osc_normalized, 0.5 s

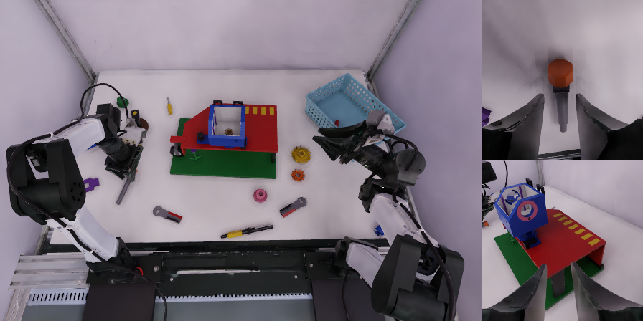R 291 -233 253, 61 78 13, 79 -62 -1, 25. L 288 346 25, 4 -5 -100, -28 -96 3, 30. Camera -89 -10 837, 47 -2 -88, -2 -100 1

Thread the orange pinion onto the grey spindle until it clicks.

[0.000, 0.000, 0.000, 0.000, 0.000, 0.000, 0.42, -0.003, 0.000, 0.000, 0.000, 0.000, 0.000, 0.30]
